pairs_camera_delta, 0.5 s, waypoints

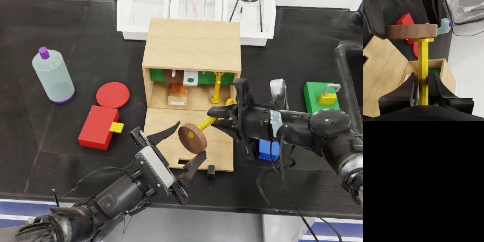R 67 -8 712, -74 -15 66, -22 -87 -45, 11. L 14 40 685, 74 -56 38, -58 -81 -6, 63. Camera 816, 0 -57 -82

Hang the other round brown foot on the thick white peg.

R: position x=+18 y=-12 z=+13 rotation rx=+1.3 ry=+3.9 rz=+2.2 grip=-11 | L: position x=-5 y=-2 z=-1 rotation rx=+7.1 ry=-5.3 rz=+5.8 grip=-41
